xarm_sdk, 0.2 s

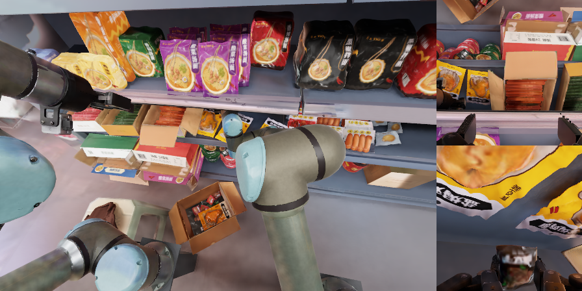R 748 143 621, 83 23 -51, -27 96 0, 37. L 372 374 978, 50 1 -86, 0 100 1, 87. Camera 85 11 1308, 51 17 -85, 17 -98 -9
right.set_servo_cartesian([748.3, 143.3, 621.0, 179.8, 59.4, -164.7])
right.set_gripper_position(362)
left.set_servo_cartesian([371.8, 373.9, 977.7, 179.6, 30.2, 180.0])
left.set_gripper_position(844)

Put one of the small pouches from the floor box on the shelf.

right.set_servo_cartesian([780.0, 151.1, 604.4, 179.7, 58.2, -165.4])
right.set_gripper_position(360)
